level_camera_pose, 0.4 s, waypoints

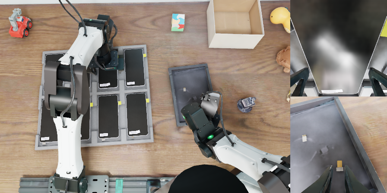R 194 848 249, 17 70 70, 97 1 -25, 19. L -161 865 405, 1 99 -12, 100 0 6, 92. Camera 885, -2 94 33, 100 2 0
R549712312517570570597501475019 L460716351501599488600500506092

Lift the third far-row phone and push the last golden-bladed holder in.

R549715312514572568598499482020
